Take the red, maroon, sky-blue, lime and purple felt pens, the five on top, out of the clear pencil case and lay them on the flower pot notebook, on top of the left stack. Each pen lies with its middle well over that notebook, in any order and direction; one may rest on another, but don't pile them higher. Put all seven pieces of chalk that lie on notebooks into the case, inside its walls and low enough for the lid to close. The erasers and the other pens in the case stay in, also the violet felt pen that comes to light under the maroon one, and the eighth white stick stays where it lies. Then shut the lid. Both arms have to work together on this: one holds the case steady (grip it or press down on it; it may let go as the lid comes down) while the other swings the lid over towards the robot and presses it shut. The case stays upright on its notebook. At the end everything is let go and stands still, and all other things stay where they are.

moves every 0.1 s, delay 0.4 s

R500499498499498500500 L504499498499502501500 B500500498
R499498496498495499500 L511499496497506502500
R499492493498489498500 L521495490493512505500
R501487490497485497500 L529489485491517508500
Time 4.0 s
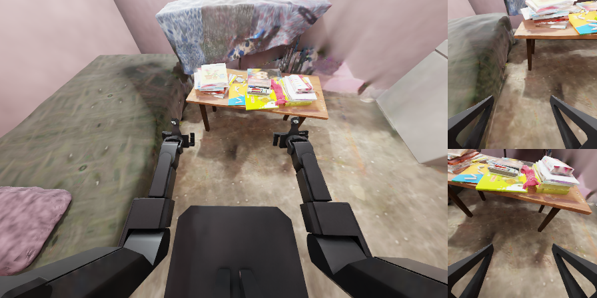C558 R573630350509553584599488496099e579607232 L441631354493554584599512501099e433607236

R504484484496480495492 L534484481491522510500
R498484481494476496492 L538483478489524511500
R500483480494476494491 L539482477489525512500
R500482481495475494500 L542480480489525511500
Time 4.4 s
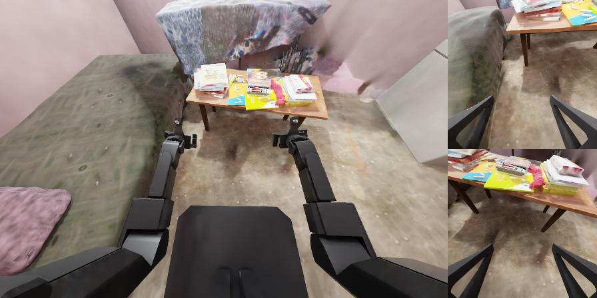C558 R572629349501556583599489507099e582606232 L446631351499561580598515490099e432606236

R498482482495475495493 L541477482490525511500
R500482483495475495500 L542473486491525510500
R500478487495475495493 L541476484490525510500
R501480487495476494495 L540479483490525510500
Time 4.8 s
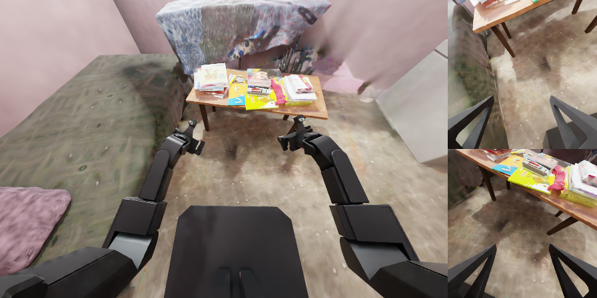C558 R570623340474564572589487544086e600598231 L461628339511578561584525452099e424603240

R501483486495476495493 L539480482489525511500
R502487484493476495500 L541481482489525511500e468452572
R505488485493477494493 L542481483489525510500e455420597
R505487487493477494495 L526486480489528518500
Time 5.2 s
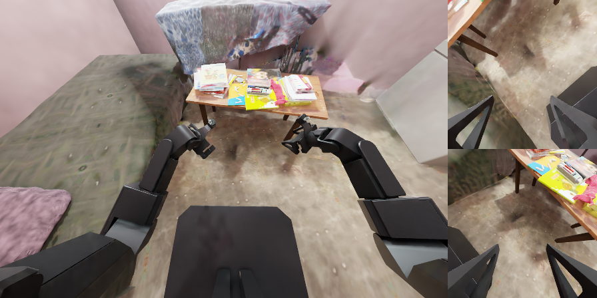C558 R567615333454571553566488574077e614587236 L476620330517590541559524423099e421598253

R504489487493479495493 L526488477488528518500e496407592
R505490489494481495500 L530489477488527516500e521417579
R505493490495485496500 L523492485492521514500
R506495493496488496500 L521494491494515510500
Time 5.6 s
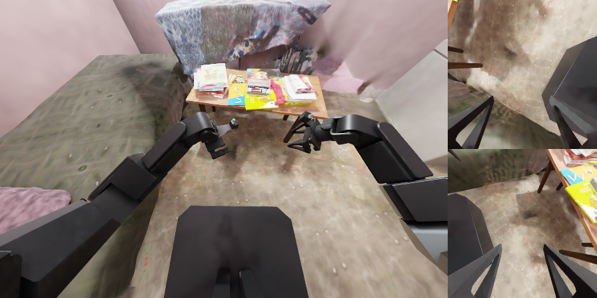C558 R565609325442577527535493593067e623576245 L492613323517597520530514406099e417580278

R505497495497492497500 L516500491494509506500e524472523
R506499498498496498500 L507501498498506505500e517472519
R505500499 L502499502499503503500
R506501500 L501502501
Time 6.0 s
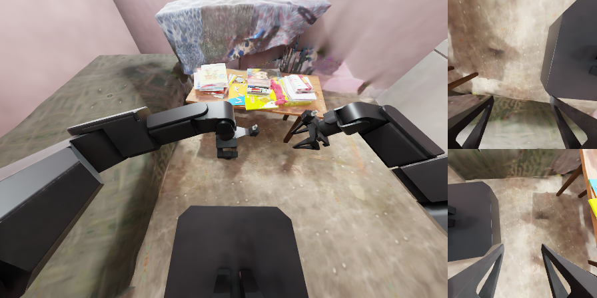C558 R564605321441580510513498599063e627568252 L502607315506600505501505400099e420556301

R505500500 L501503500
R505499500 L501502500
R505499500 L501502500
R504500501 L501502500
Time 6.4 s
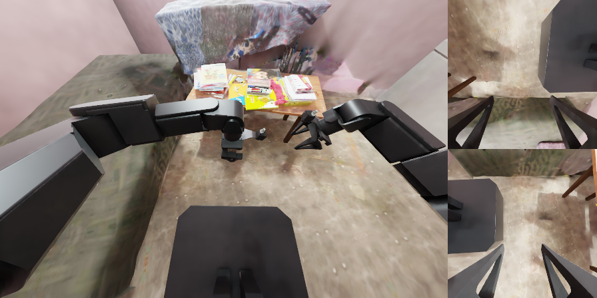C558 R564604320441581505507500600063e628565255 L505607313501600501494501400099e425549307

hold
hold
hold
hold
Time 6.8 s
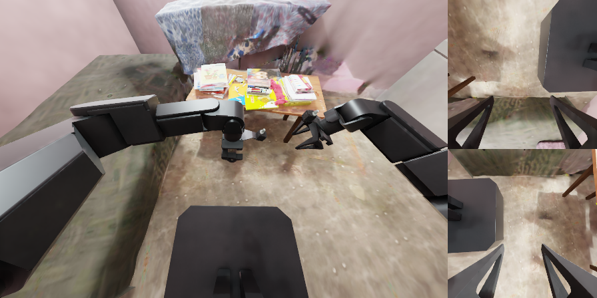C558 R565604320442581505508500600063e628565255 L505608313501600500494500400099e426549307

hold
B505498500
B509497500
B514495500
B518493500
B519492500
B520492500
B520492500
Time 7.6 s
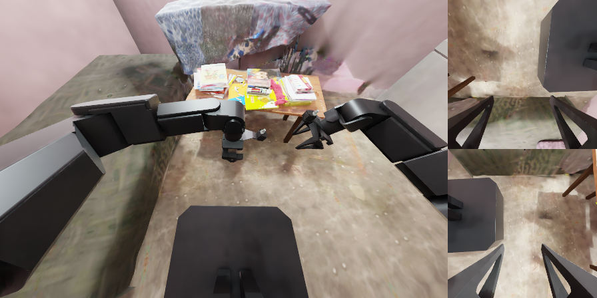C558 R566604321442581505508500600063e628565256 L505608314500600500493500400099e427549308

B520493500
B520493500
B520493500
B519492500
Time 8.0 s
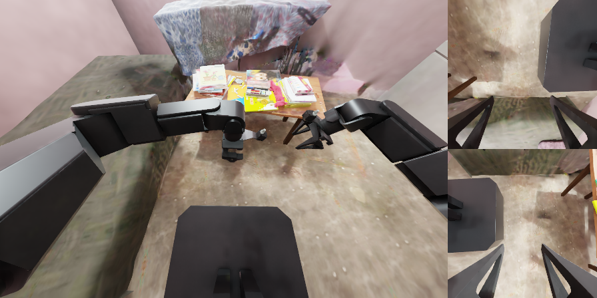C559 R567604319442581505508500600063e629564254 L506607312500600500493500400099e428549306

B519492500
B519492500
B520492500
B520492500
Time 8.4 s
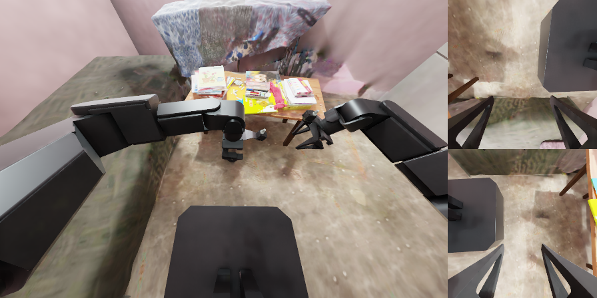C559 R566605321442581505508500600063e629565255 L506608314500600500493500400099e427549308

B520492500
B520492500
B520493500
B519493500
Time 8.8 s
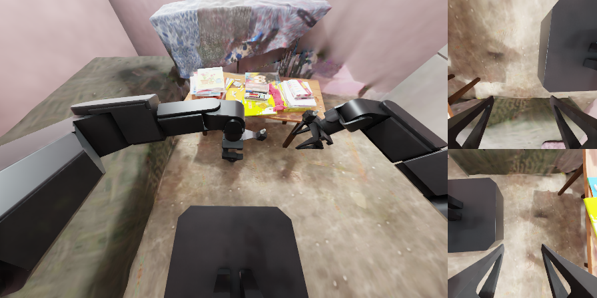C559 R571603323442581504507500600063e634563258 L511606316500600500494500400099e432548309

B519493500
B519492500
B519492500
B520492500
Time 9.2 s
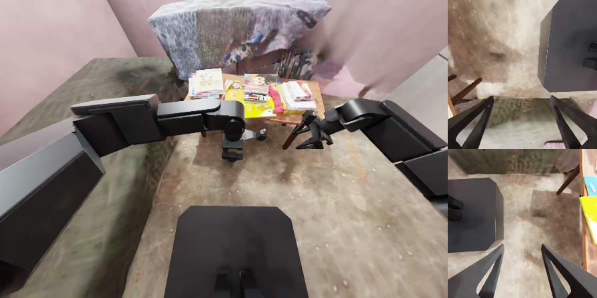C560 R565605320442581504507500600063e628565255 L505608313500600500494500400099e426549306

B520492500
B520492500
B520493500
B520493500
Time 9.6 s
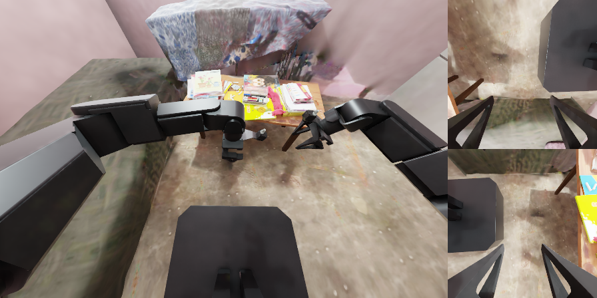C559 R567603320442581504507500600063e630563255 L506606313500600500494500400099e428548306

B520493500
B520492500
B519492500
B519492500
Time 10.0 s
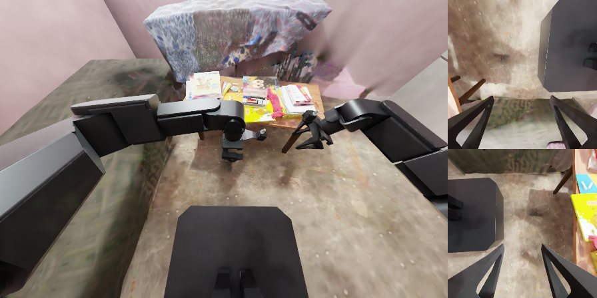C560 R563604319442581504508500600063e626564254 L503607312500600500494500400099e424549305

B519492500
B519492500
B520492500
B520493500
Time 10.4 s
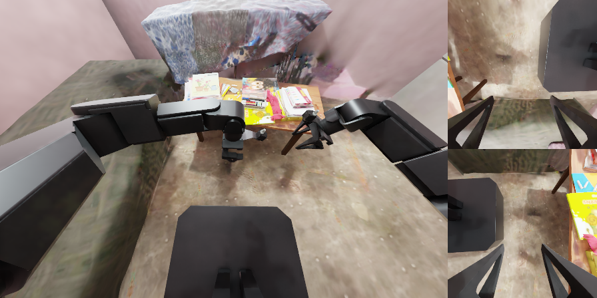C558 R567600321442581504507500600063e630560256 L506603313500600500494500400099e427545306

B520493500
B520493500
B520492500
B519492500
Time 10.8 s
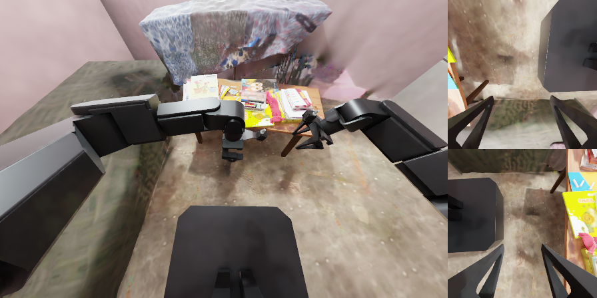C559 R566603319442581505508500600063e628563254 L505606313500600500493500400099e426547306

B519492500
B519492500
B520492500
B520492500
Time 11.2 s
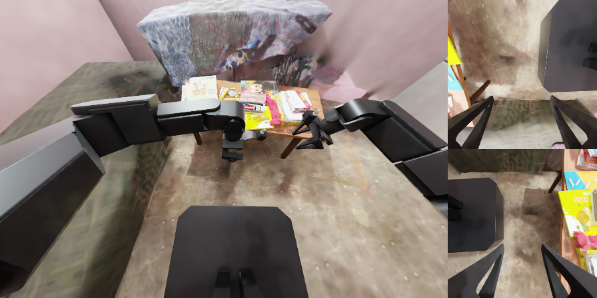C559 R566601321442581504507500600063e629562256 L505605314500600500494500400099e427546307

B520492500
B520493500
B520493500
B519493500
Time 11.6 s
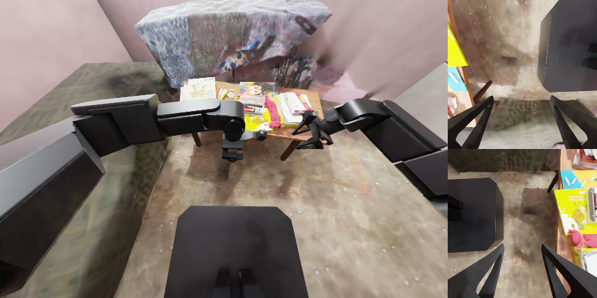C559 R565605316442581505508500600063e628565251 L505608310500600500493500400099e426550304

B519492500
B519492500
B519492500
B520492500
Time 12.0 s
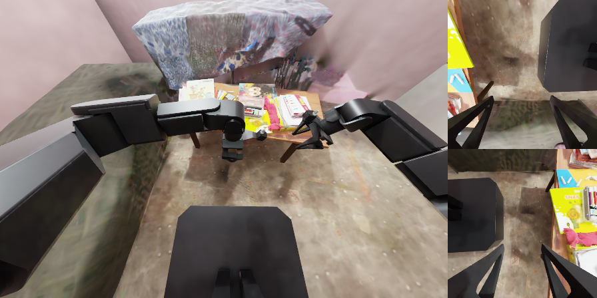C559 R566601323442581505508500600063e628561258 L505604317500600500493500400099e427545311

B520492500
B520493500
B520493500
B520493500
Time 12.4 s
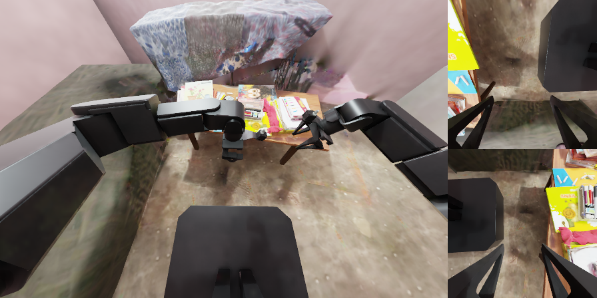C559 R565603320442581505508500600063e628563255 L505606313500600500493500400099e426547307

B519492500
B519492500
B519492500
B520492500
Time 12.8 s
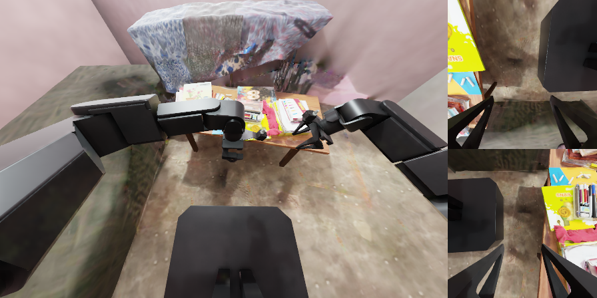C559 R561606321442581505508500600063e623566256 L500609315500600500493500400099e421551309

B520492500
B520492500
B520492500
B520493500
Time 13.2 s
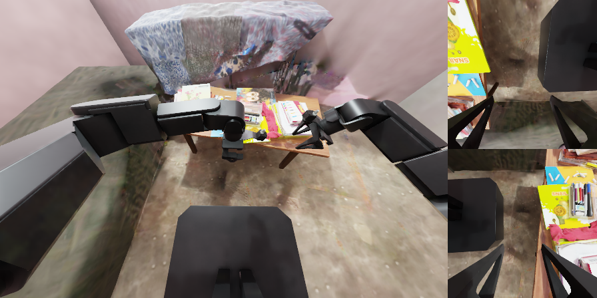C559 R565602324442581505508500600063e627562259 L504605317500600500493500400099e425546311

B519493500
B519493500
B519492500
B520492500
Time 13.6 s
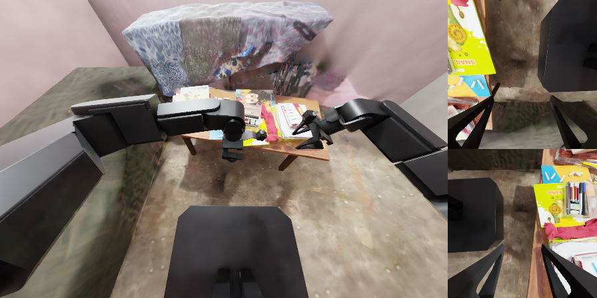C559 R560601322442581504506500600063e624561258 L500604315500600500495500400099e421546307

B520492500
B520492500
B520493500
B520493500
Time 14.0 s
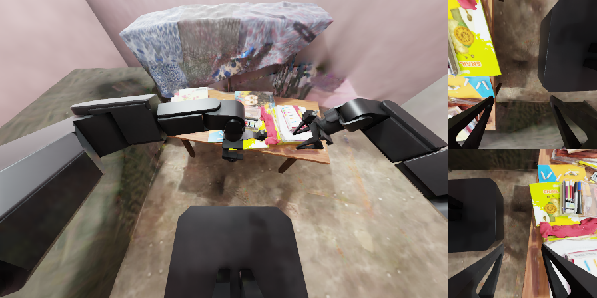C559 R565603320442581504507500600063e627563255 L504606313500600500494500400099e425547306

B519493500
B519492500
B519492500
B519492500
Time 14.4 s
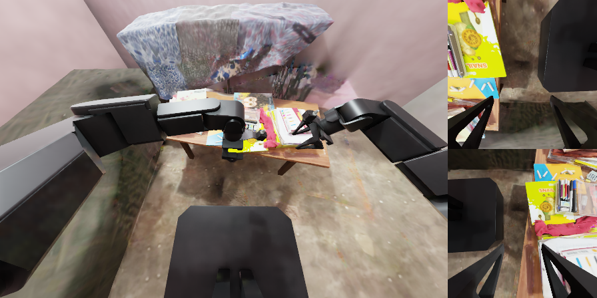C559 R565606318442581505508500600063e628566253 L505609312500600500493500400099e426550305

B520492500
B520492500
B520492500
B520492500
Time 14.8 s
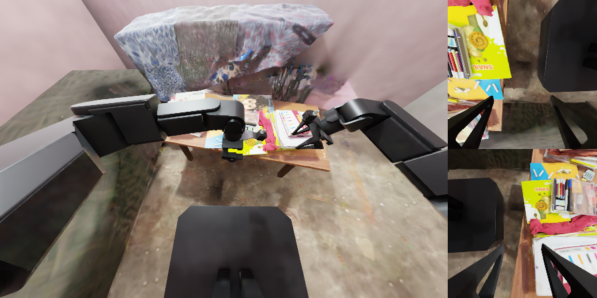C559 R567604323442581504507500600063e629564258 L506607316500600500494500400099e428549310

B520493500
B520493500
B519493500
B519492500
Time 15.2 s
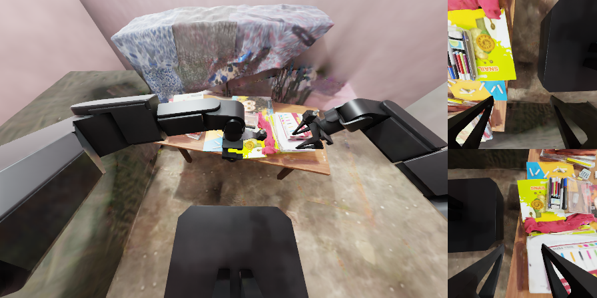C559 R568603319442581505508500600063e630564254 L507606312500600500493500400099e429548306

B519492500
B519492500
B520492500
B520492500
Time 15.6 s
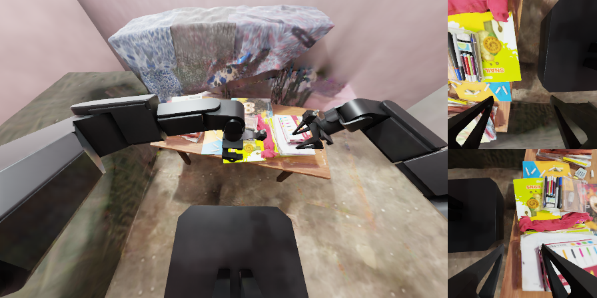C559 R566604320442581504507500600063e629564256 L505607313500600500494500400099e427549306

B520493500
B520493500
B520493500
B519492500
